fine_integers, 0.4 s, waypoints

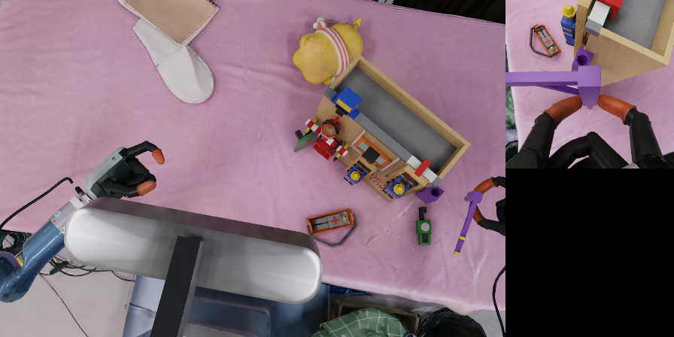R 405 -406 282, 23 47 -85, 97 -16 18, 15, tips 28 106 110, 23 120 137, 4 69 73, -14 77 67, -32 79 67. L 334 159 311, 9 -91 42, 95 -4 -30, 36, tips -17 92 121, -3 123 150, 7 71 81, 25 77 72, 45 80 77. Camera 228 -36 1111, 18 4 -98, 20 -98 0
40496,-40634,28185,-21188,-18896,-7504,1538,2816,10644,10960,2262,11979,13703,365,6889,7333,-1360,7743,6749,-3249,7943,6741,33448,15907,31137,6998,10904,-15846,3585,-1736,9187,12082,-264,12327,14969,704,7141,8072,2472,7681,7156,4512,7966,7710

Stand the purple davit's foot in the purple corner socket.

40964,-35479,34206,-19174,-16917,-7740,0,2817,10636,10976,2262,11980,13704,365,6889,7333,-1360,7743,6749,-3248,7945,6726,33454,15896,31128,6996,10901,-15846,4049,-1736,9196,12070,-262,12303,14963,704,7141,8072,2474,7678,7166,4512,7966,7708
